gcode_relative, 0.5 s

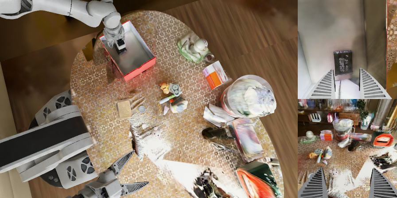R 345 -280 308, 77 -2 -63, -1 -100 2, 119. L 498 353 64, -2 11 -99, -100 -2 2, 63. Camera 432 -170 1118, 8 14 -99, 90 -44 1

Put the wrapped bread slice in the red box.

T1 G91 G1 X0.0 Y0.0 Z0.0 A0.0 B0.0 C0.0 S119.0
T2 G91 G1 X-14.3 Y-40.6 Z101.5 A-3.6 B0.5 C-8.8 S76.6
